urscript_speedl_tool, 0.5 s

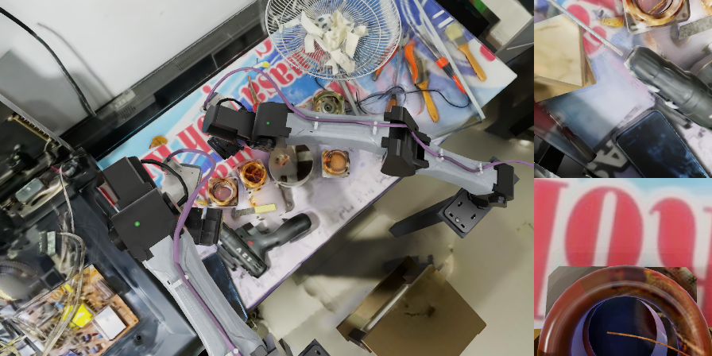R -88 919 359, -39 84 37, 67 -2 74, 65. L -147 753 122, 4 98 19, 99 -1 -15, 93. Camera 958, 1 97 26, 100 -1 0

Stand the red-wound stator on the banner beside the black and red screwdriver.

speedl(in_tool([-0.028, 0.003, 0.029, -0.03, -0.06, -0.02]), a=5) # right
rq_move(119) # right
speedl(in_tool([0.000, 0.000, 0.000, 0.00, 0.00, 0.00]), a=5) # left
rq_move(0) # left
